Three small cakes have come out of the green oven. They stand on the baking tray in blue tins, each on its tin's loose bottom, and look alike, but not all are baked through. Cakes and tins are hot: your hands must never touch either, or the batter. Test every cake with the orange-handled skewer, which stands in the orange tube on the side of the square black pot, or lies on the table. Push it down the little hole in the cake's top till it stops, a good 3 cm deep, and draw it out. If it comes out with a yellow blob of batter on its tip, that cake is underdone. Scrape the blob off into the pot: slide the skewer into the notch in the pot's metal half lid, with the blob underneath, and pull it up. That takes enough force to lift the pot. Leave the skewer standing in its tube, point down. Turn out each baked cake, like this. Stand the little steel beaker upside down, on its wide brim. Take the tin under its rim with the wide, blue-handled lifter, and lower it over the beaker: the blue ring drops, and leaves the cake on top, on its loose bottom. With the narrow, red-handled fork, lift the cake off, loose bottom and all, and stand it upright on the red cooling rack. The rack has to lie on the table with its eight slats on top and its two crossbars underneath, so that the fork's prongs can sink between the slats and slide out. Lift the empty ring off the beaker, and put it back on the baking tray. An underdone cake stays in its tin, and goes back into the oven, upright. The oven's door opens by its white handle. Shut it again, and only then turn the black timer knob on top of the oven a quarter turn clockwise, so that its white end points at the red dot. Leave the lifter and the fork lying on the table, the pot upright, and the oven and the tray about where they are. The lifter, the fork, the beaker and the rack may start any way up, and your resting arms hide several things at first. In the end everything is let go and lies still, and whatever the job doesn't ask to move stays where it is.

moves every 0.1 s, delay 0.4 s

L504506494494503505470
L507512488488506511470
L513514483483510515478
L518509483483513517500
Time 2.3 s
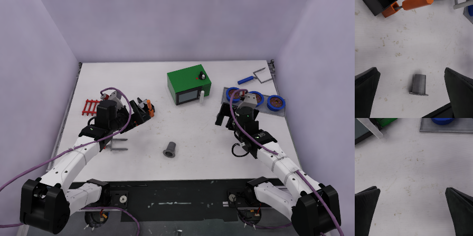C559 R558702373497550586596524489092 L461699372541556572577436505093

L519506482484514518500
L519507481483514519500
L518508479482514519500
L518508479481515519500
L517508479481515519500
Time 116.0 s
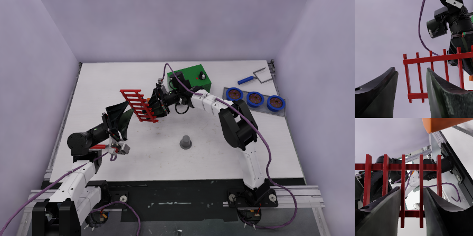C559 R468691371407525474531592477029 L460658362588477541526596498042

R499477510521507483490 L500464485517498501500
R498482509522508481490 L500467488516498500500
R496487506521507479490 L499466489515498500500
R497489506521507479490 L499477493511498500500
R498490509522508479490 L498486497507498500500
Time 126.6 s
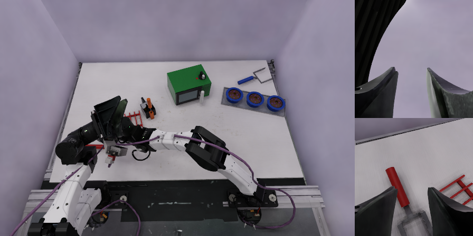C559 R417709360406522526528505596043 L460633350589465530523590537042

R486493485501490504500
R487491486501491504500
R486493488501492504500
R487498488501492503500
R488500487500492502500
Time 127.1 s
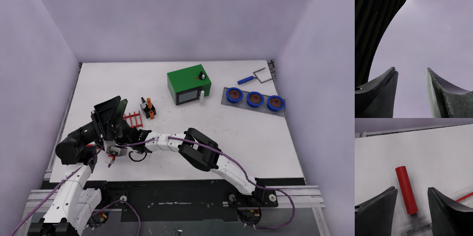C559 R411715357404522515516503599043 L460633350589465530523590537042

R488499487500493502500
R489496487500493502500
R491494487500493502500
R493494488500493502500
R495494489500494501500
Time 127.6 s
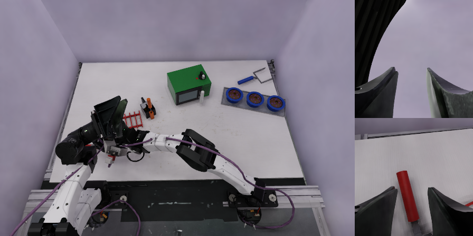C559 R409717357403520514514502599043 L460633350589465530523590537042

R496495489500494501500
R496494489500494501500
R496494489500494501500
R496495489500494501500
R496494489499494501500
R496494489499494501500
R496494489499494501500
R496495489499494501500
R496494489499494501500
R496495490499494501500
R497497491499495501500
R497497491499495501500
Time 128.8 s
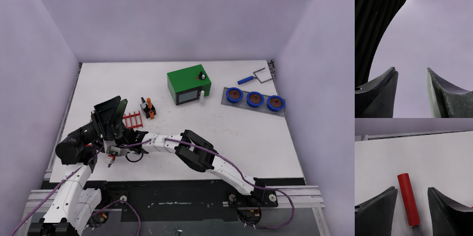C559 R407717356403519513513502599043 L460633350589465530523590537042

R497498492499496501500
R497498492499496501500
R497498492499496500500
R497498492500496501500
R497498492500496501500
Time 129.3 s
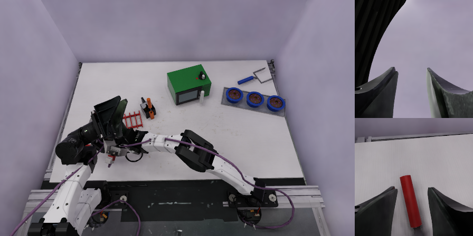C559 R407716356402519511512502599043 L460633350589465530523590537042

R497498492499496500500
R497498492499496500500
R498498492499496500500
R498499492499496500500
R498500492499496500500
R498500492499496500500
R493510488498493498500
R487521483497490496500
R484525483497491496500
R485528484497492496500
R489524487497494496500
R489515491498495498500
R490510494498497499500
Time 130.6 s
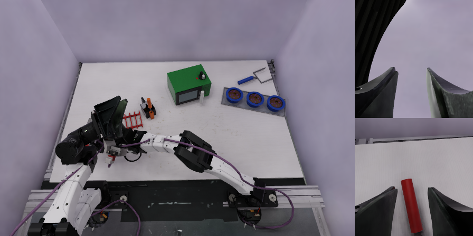C559 R404717355402518509509502600043 L460633350589465530523590537042

R491509495499497499500
R494506494499497499500
R496504494
R498501493499498499460
R498497494499498500460
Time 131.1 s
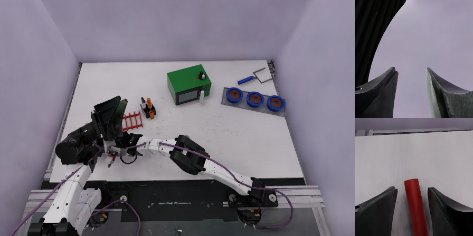C559 R399725354402520506507503600043 L460633350589465530523590537042

R499497494499498501472
R499496494499497501482
R499496496499498501481
R499495496500498501481
R500481496
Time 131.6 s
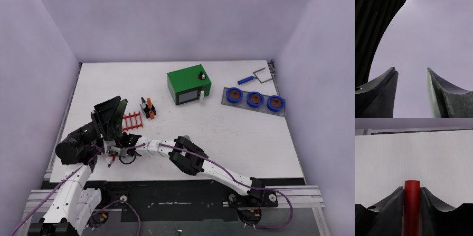C559 R398727354402521506507503600020 L460633350589465530523590537042

R500466496
R503456495
R506446495499498502490
R511433499496497506490
R515421504494496511490
R525423507488495511490
R533429511482493510490
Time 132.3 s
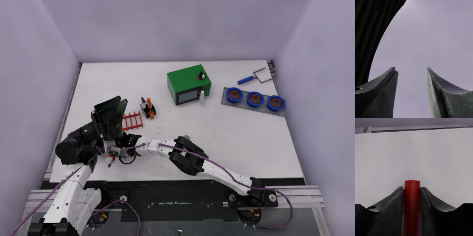C559 R399727353403523506507504600020 L460633350589465530523590537042

R540438516479494507490
R542442516477493506490
R542448511477493505490
R541451504476492504490
R541455501476491502490
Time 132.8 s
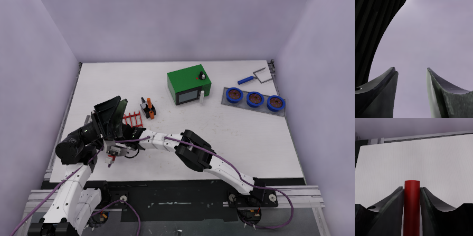C559 R406714355402521501504515599020 L460633350589465530523590537042

R542456500475491501490
R544456501475491501490
R546458502475492500490
R543459501477492500490 L501514503500500503500
R540461499479492500490 L503529506500499505500
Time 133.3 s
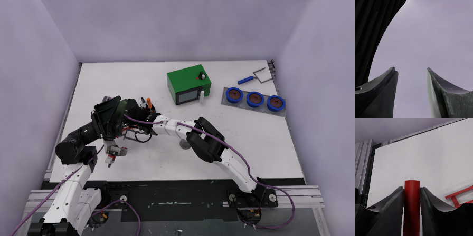C559 R420706363402521494503541591020 L460633350589465530523590537042

R535464496481492500490 L504537508500499507500
R537465496480492500490 L506540508501499508500
R541464498478492500490 L508538506502500509500
R545462501476492500490 L510539505503501510500
R548459503476492500490 L510540505502501510500
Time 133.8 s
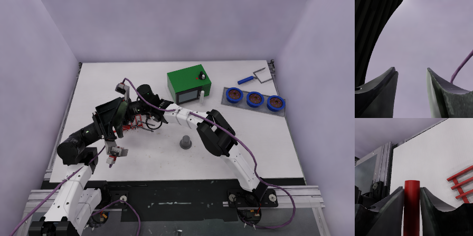C559 R434698369403518486501563578020 L460640352589467533521591535042

R548458503476492500490 L509539504503501510500
R548458500476491499490 L509538503504501510500
R543459502479492500490 L509535502506501510500
R539460504482493501490 L509533501507502510500
R538461506482494502490 L509531502507501509500
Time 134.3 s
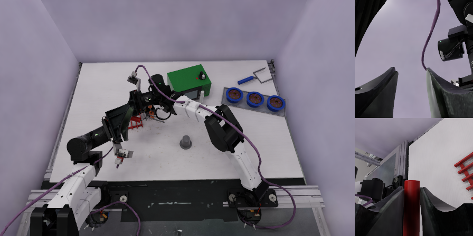C559 R445692373403515480499578563020 L462654357590475535513594532042

R539459507482494502490 L508529503508501509500
R530462501488494503490 L509524504508501508500
R521467496493494503490 L508520505508502507500
R512470490497494503490 L506509502508502505500
R508473488499494503490 L507504503508502504500
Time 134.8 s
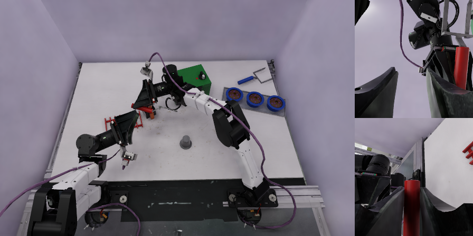C559 R457686379403510476499590543020 L464670360592485537503595530042

R507474488500495502490 L509500503508502503500
R507475489501495502490 L510500505507502503500
R507475489501495502490 L507496504507501502500
R507475489501495502490 L505489505508501501500
R507475489501496502490 L506486506508501500500
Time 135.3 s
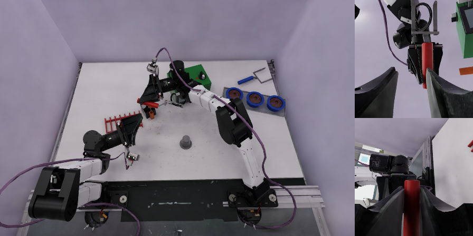C559 R462683382403507475498594535020 L467680363593492536497596529042

R507474489501496503490 L508486508507501500500
R506475489501496503490 L508485508507501500500
R507475490501496503490 L508484508508501500500
R507475489501496502490 L506486508507501500500
R507476489501496502490 L505488506506501500500
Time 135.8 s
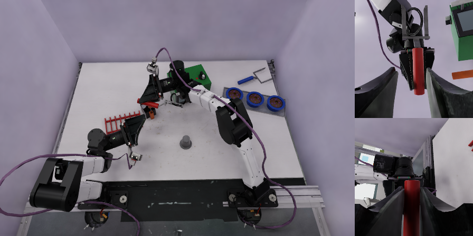C559 R462683382404507475498594535020 L469684365593495536495596528042

R507476489501496502490 L503487503506501500500
R507476489500496502490 L503486502506502500500
R507476489500496502490 L503486501506502500500
R507476489501496502490 L503486501506502500500
R507476489501496502490 L503486500506502500500
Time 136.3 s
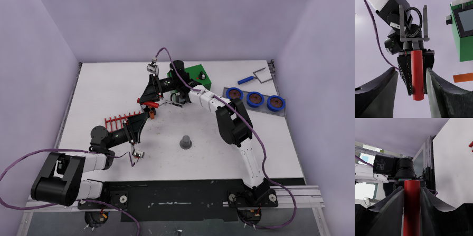C559 R462683382403507475498594535020 L471684367593495536494595530042

R507476489501496502490 L503486500506502500500
R507476489500496502490 L503486500506502499500
R507476489500496502490 L502485500506502499500
R507476489501496502490 L502485500506502499500
R507476489501496502490 L502485500506503499500
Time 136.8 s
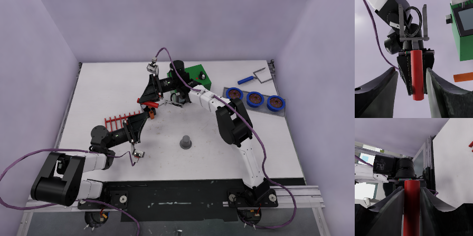C559 R462683382403507475498594535020 L471684368593495537493595530042

R507476489501496502490 L502485500506503499500
R507476489501496502490 L503485500506503499500
R507476489500496502490 L502485500506502499500
R507476489500496502490 L502485500506502499500
R507476489501496502490 L502485500506502499500
R507476489501496502490 L502485500506503499500
R507476489501496502490 L502485500506503499500
R507476489500496502490 L502486499506502499500
R507476489500496502490 L502489499505502500500
R507476489501496502490 L502490499504502500500
R507476489501496502490 L502490498504502500500
R507476489501496502490 L502490498504502500500
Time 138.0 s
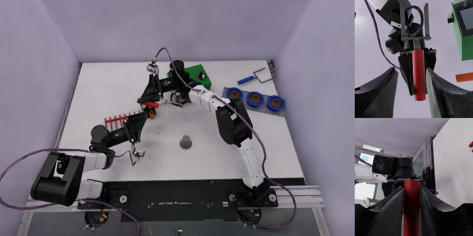C559 R462683382403507475498594535020 L471683368593494537493595531042

R507476489500496502490 L502490499504502500500
R507476489500496502490 L502490498504502500500
R507476489501496502490 L502490498504502500500
R507476489501496502490 L502490498504502500500
R507476489501496502490 L502489498504502500500
R507476489500496502490 L502489499504502500500
R507476489500496502490 L502491499504502500500
R507476489501496502490 L502494499503502500500
R507476489501496502490 L502495498503502500500
R507476489501496502490 L502495498503502500500
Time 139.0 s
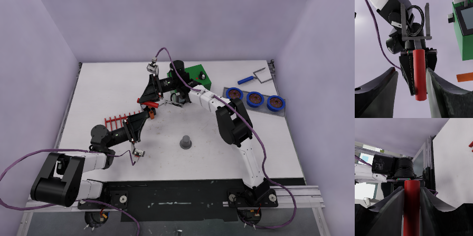C559 R462683382403507475498594535020 L471682368593494537493595531042

R507476489500496502490 L502495498503502500500
R507476489500496502490 L502495498503502500500
R507476489501496502490 L502495498503502500500
R507476489501496502490 L502495499503502500500
R507476489501496502490 L502495499
R507476489501496502490 L501497499
R507476489500496502490
R500500500500500500490 L500500500500500500500
hold
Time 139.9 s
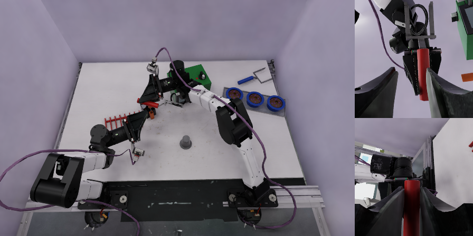C559 R462683382403507475498594535020 L471681368593493536494594534042

hold
R501499499
R501498498
R501498498
R501498498
R501499498
R501499498
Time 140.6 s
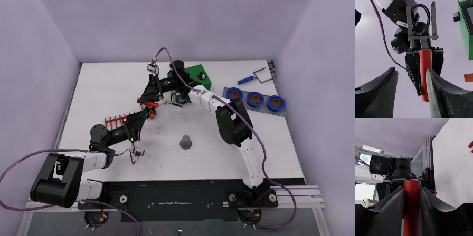C559 R462683382403507476498594535020 L472680368593493536494594535042

R501499498
R501499498
R501498498
R501499498
R501499498
R501499498
R501499498
R501499498
R502493496500498501490
R505481491500496502490
R507476489500495502490
R507477489500496502490
R506477491501497502490
R505478493
R505478494
R505478494
R504478494
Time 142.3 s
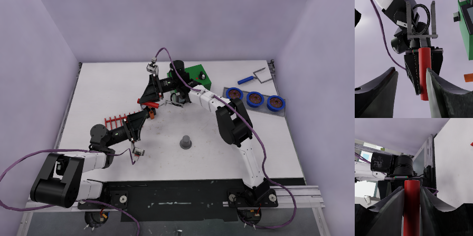C559 R463683381404506473496594535020 L472680368593493536494594535042

R504478494
R504478494
R504478494
R504478494
R504480495
R503485496
R502494498
hold
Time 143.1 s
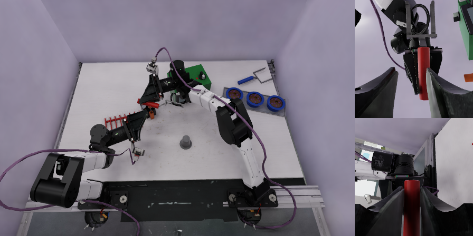C559 R463681381404506472495593535020 L472680368593493536494594535042

R500504502497500499490
R500504502497500499490
R500504502
R500505502
R499505503
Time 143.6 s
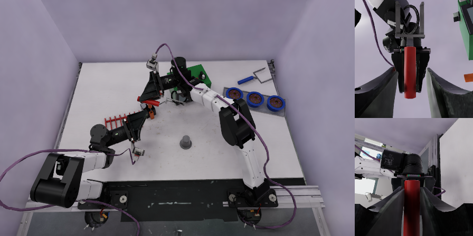C559 R464676379404505471493593537020 L472680368593493536494594535042

R499505503
R499505503
R499505503
R500502501 L505501507499499500500
R500500500 L509502515498498501500
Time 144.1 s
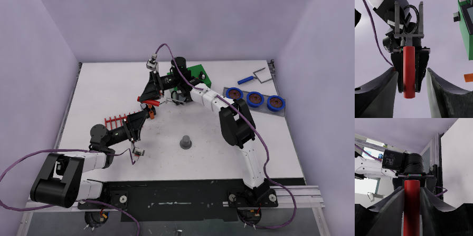C559 R464676379404505471494593535020 L472680368593493536494594535042

L509502515
L508498516
L507496514501497500500
L506496511
L506495510
L504493508502498499500
L505490507503499499500
L503492507503498499500
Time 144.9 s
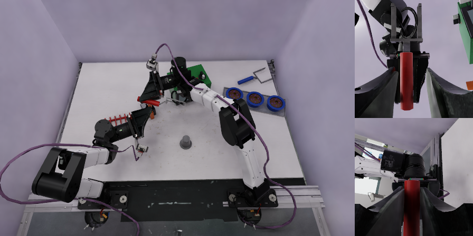C559 R464676379404505471494593535020 L476680372594494535493594534042

L503493507502498499500
L504494508
L505493509
L504494508
L502497507
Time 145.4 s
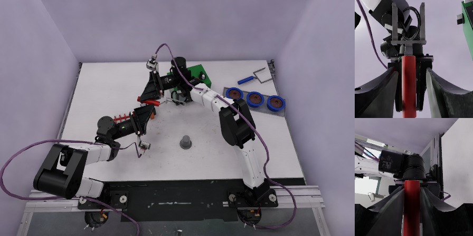C559 R464676379404505471494593535020 L478678374594493535494593536042

L500499505
L499500504
L499499504
L499499504501498500460
L499499504501498500460
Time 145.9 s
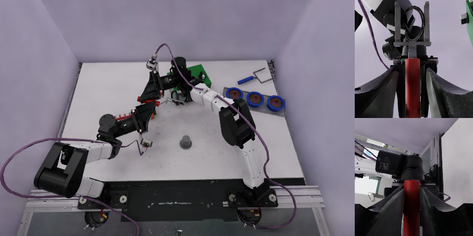C559 R464676379404505471494593535020 L480676375594492535494593536042

L499499503501498500472
L499498503501498499481
L499498503501498499481
L499498503501498499481
L499498503
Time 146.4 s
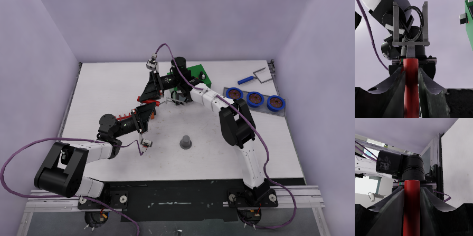C559 R464676379404504471494593535020 L480676375594493535494593536020

L499498503
L499498503
L499498503
L499498503
L499497503
L498497502
L498498502
L498498502
L498498502
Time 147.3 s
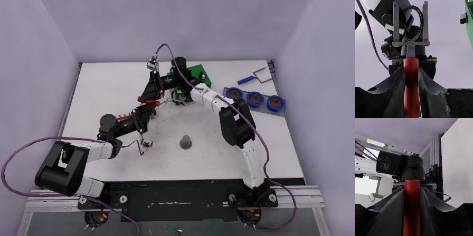C559 R464676379404504471494593535020 L480677376593492535494593537020

L498498502
L498498502
L498498502
L498498502
L498498502
L499498502
L499498502
L499498502
L499498502
L498498502
L498498502
L499498502
L499498502
R499500499501499500523 L499498502
R499500499501499500523 L499498502
R499500499501499500522 L499498501
L501499498
R517501506501500500500 L502499496500504501490
R531502510500500499500 L503499495500504501490
R540505514500502497506 L503499495501504501490
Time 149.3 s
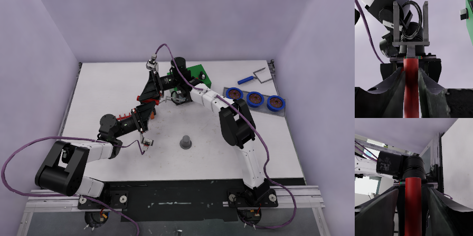C559 R464676378405505471494594534041 L479676377592492538493593536020

R547509520500505495506 L504499494501504501490
R544510528502511492500 L503498495501504501490
R540510530504514490500 L503499495501504501490
R537513532504517487500 L503499495501504501490
R536514536505520485500 L503498495501504501490
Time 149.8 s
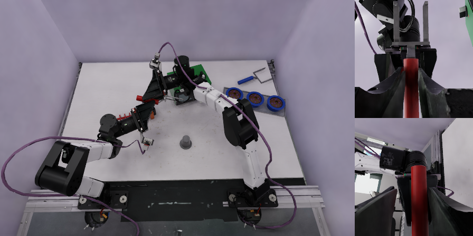C559 R469674380404506472496594535046 L479676377592492539493593536020

R536513538506522485500 L503498495501504501490
R538512540506523484500 L503498495501504501490
R538511540506523484500 L503498494501504500490
R539511540505523484500 L503498494501504500490
R539510540505523484500 L503498494501504500490
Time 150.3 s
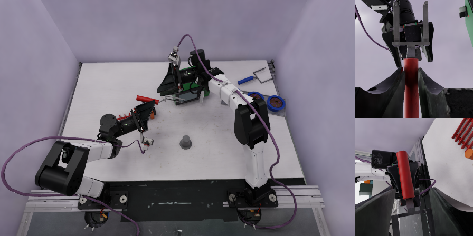C559 R485676391402521492517592536048 L479676378592492539493593536020

R540509540506522484500 L503498494501504501490
R541508541506522485500 L503498495501504500490
R542507541507523485500 L502498495501504500490
R543508541506523484500 L502498495501504500490
R543508541506523484500 L503498495501504500490
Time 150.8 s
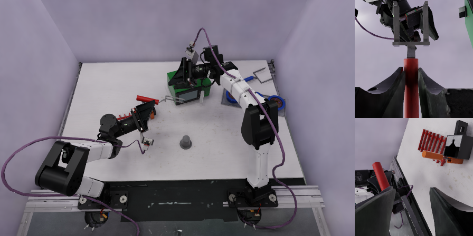C559 R497679401408537516540586532048 L479677378592492539493593536020

R543509541506523484500 L503498495501504500490
R544511541505523484500 L503498495501503500490
R546513540504524484500 L503498495501503500490
R546512540504525484500 L503498495501503500490
R547515540505525484500 L502498496501503500490
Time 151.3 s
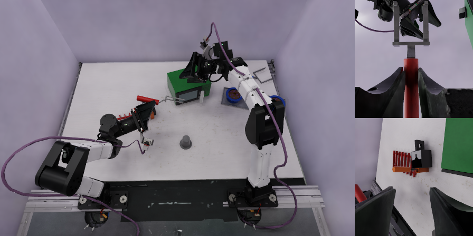C559 R511681414426552542564574521048 L479677377592492539493593536020

R548517538504525485500 L502498496501503500490
R550521537505525485500 L502498496501503500490
R551524537505525485500 L502498496501503500490
R552525536505526485500 L502498496
R552527534505526485500 L502498496
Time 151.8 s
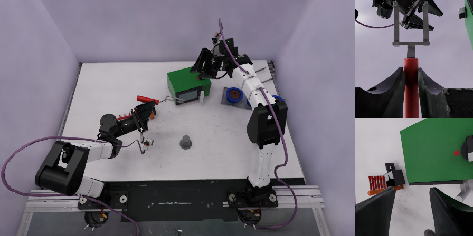C559 R523684422447561559578562508048 L479677377592492539493593536020

R553530531505526485500 L502498496
R554532529504527485500 L502498497
R556532528504527485500 L502498497
R557530527505527485500 L502498497
R558532526505527485500 L501498497
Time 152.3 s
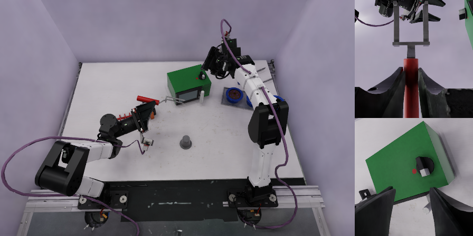C559 R537688430474564572588547490048 L479677377592492538493593536020

R558536523504528485500 L501498498
R558537522504528485500 L501497498
R558538522503528485500 L501497498
R558535522504528485500 L501498498
R558529523505528485500 L501498498
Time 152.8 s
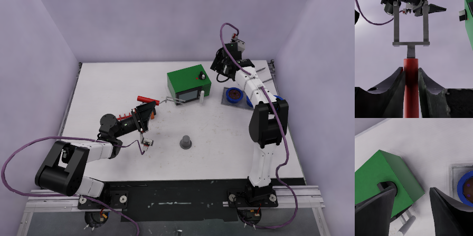C559 R552693435505562578589532469048 L479677377593492537493593536020

R558525523507528485500 L501497498
R558520523508528485500 L501498498
R558518522509528485500 L501497498
R558517521509528485500 L501498498
R554522518506525486500 L501497498
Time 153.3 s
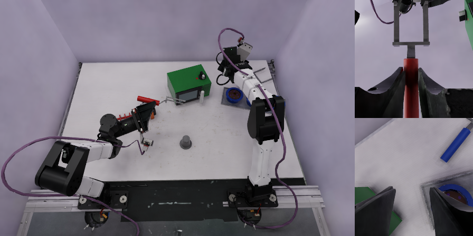C559 R567701440535556575583519447048 L479677377593492537493593536020

R549527515503522487500 L501497498
R537524510502516491500 L501497498
R532525507501513493500 L501498498
R528524506501510494500 L501498498
R527525507501509495500 L501498498
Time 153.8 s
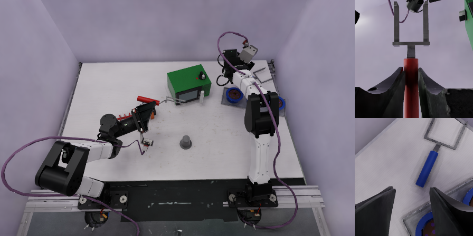C559 R582707446561545566570510429048 L479677377593492537493593536020

R525524506500508495500 L501498499
R523524507500507496500 L501498499
R521520507501507496500 L501498499
R520519508501506496500
R520520507501506496500
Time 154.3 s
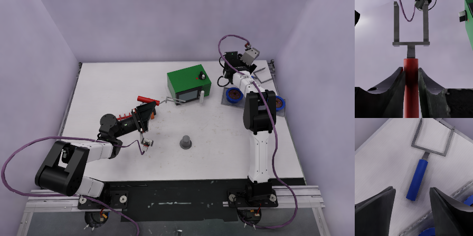C559 R589712447569542560564506423048 L479677376593492537493593536020

R520521507501506496500
R520521507500505496500
R519520506500505496500
R518517505500505496500
R516515504500505497500
